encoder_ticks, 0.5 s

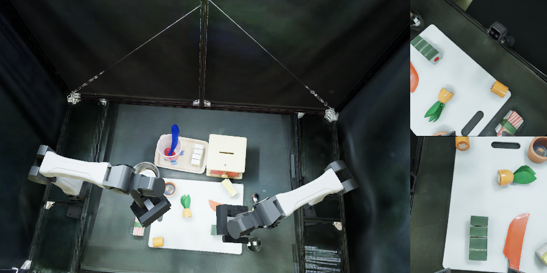R joints 17 86 72 -49 11 22, -130 -157 140, -3 49 -87, 100 3 -2, 74. L joints -2 88 86 -60 22 36, -88 132 194, -43 -37 -82, -64 77 -1, 60. Camera -266 -26 1324, 38 -1 -93, 3 -100 2
2244,3022,2871,1487,2170,2300,74,2029,3045,3022,1362,2293,2461,60

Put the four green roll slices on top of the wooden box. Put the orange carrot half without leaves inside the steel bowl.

2250,3066,2843,1509,2177,2333,74,1960,3155,3028,1325,2318,2681,61
